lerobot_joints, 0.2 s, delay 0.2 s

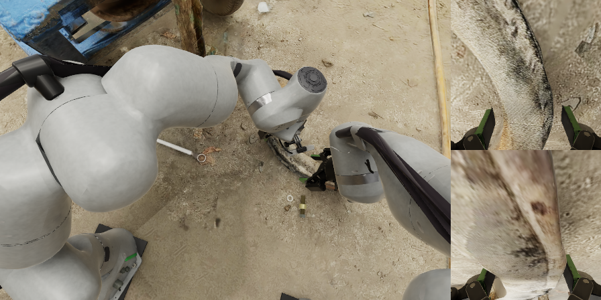R joints 11 15 -3 -143 68 152 48, 453 -202 22, 10 43 -90, -98 21 0, 87. L joints -19 36 -18 -104 19 137 95, 531 -70 45, 2 3 -100, -61 79 1, 88. Camera 164 -6 838, 31 10 -95, 33 -95 0
{"right_j1.pos": 10.5, "right_j2.pos": 15.4, "right_j3.pos": -2.9, "right_j4.pos": -143.4, "right_j5.pos": 68.3, "right_j6.pos": 151.8, "right_j7.pos": 47.7, "right_grip.pos": 100, "left_j1.pos": -19.1, "left_j2.pos": 36.0, "left_j3.pos": -17.9, "left_j4.pos": -104.1, "left_j5.pos": 19.2, "left_j6.pos": 137.4, "left_j7.pos": 95.2, "left_grip.pos": 100}

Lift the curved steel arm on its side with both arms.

{"right_j1.pos": 10.5, "right_j2.pos": 15.4, "right_j3.pos": -2.9, "right_j4.pos": -143.4, "right_j5.pos": 68.3, "right_j6.pos": 151.8, "right_j7.pos": 47.7, "right_grip.pos": 100, "left_j1.pos": -19.6, "left_j2.pos": 38.3, "left_j3.pos": -17.3, "left_j4.pos": -103.4, "left_j5.pos": 20.2, "left_j6.pos": 139.1, "left_j7.pos": 94.4, "left_grip.pos": 100}
